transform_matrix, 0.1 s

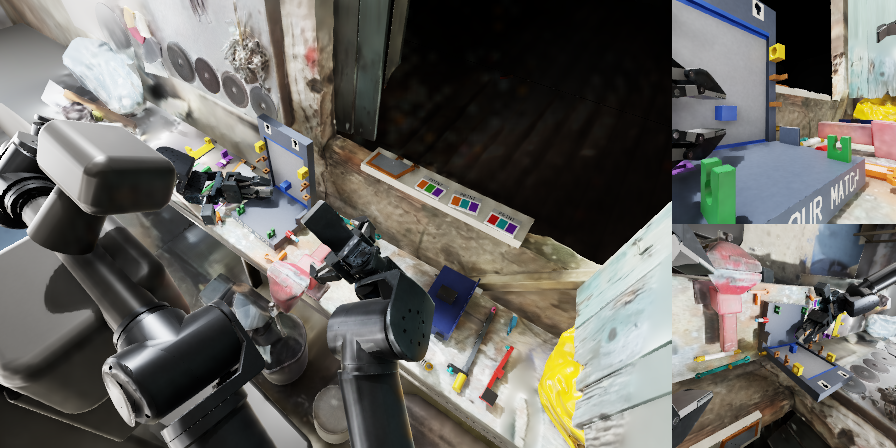R 334 -180 244, 32 73 -60, 92 -11 36, 107. L 452 177 81, 64 -77 0, 1 0 -100, 33. Camera 12 -461 824, 48 41 -77, 65 -76 0
right matrix: -0.201 0.925 0.323 0.334 0.676 -0.107 0.729 -0.180 0.709 0.365 -0.603 0.244; gripper: 0.107
left matrix: -0.769 0.008 0.639 0.452 -0.639 0.005 -0.769 0.177 -0.009 -1.000 0.001 0.081; gripper: 0.033

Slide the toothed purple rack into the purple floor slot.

right matrix: -0.201 0.925 0.323 0.334 0.676 -0.108 0.729 -0.180 0.709 0.365 -0.604 0.244
left matrix: -0.769 0.008 0.639 0.451 -0.639 0.005 -0.769 0.178 -0.010 -1.000 0.001 0.083
